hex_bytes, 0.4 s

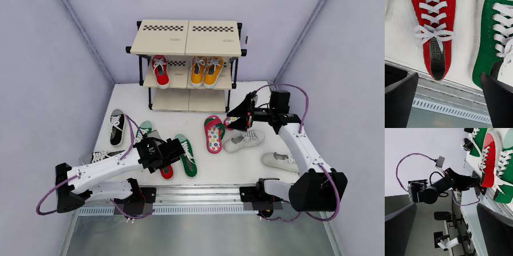R 151 566 368, -95 19 23, 19 98 1, 88. L -135 717 240, -11 89 45, 90 -10 42, 88. Camera 849, -1 86 50, 100 1 0

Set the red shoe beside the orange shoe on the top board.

8008008008008008000007C280A87F87982C837000
